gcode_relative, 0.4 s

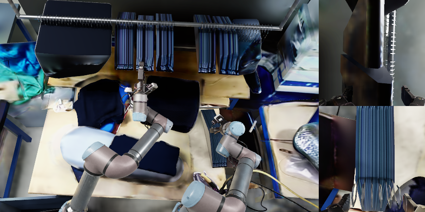R 584 -435 186, 34 5 -94, -11 99 1, 87. L 847 49 519, 92 -5 38, -38 4 93, 82. Camera -10 -1 1738, 44 -3 -90, -1 -100 3

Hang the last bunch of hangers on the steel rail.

T1 G91 G1 X5.1 Y1.1 Z-14.1 A0.0 B0.0 C0.0 S83.6
T2 G91 G1 X-19.3 Y0.7 Z-9.5 A-0.1 B-0.2 C0.0 S87.2
